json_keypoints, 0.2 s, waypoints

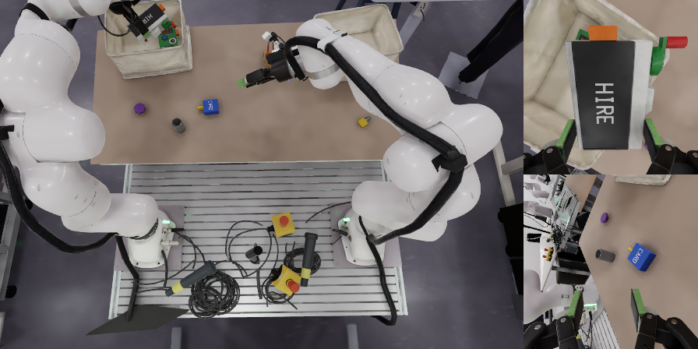R 428 33 177, -10 90 -43, 49 -34 -81, 60. L 624 384 213, 13 -10 -99, -76 -65 -4, 76. Camera -141 -26 1069, 28 0 -96, -1 -100 -1
{"right": {"points": [439.9, -74.4, 229.4, 408.5, 46.4, 209.4, 447.4, 19.7, 145.3]}, "left": {"points": [608.2, 396.1, 331.8, 587.5, 352.9, 211.7, 660.8, 415.2, 215.2]}}

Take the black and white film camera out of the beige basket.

{"right": {"points": [441.0, -73.8, 234.3, 409.5, 47.0, 214.6, 448.6, 20.8, 150.8]}, "left": {"points": [565.7, 348.9, 329.4, 574.4, 307.7, 213.5, 606.0, 354.7, 213.0]}}
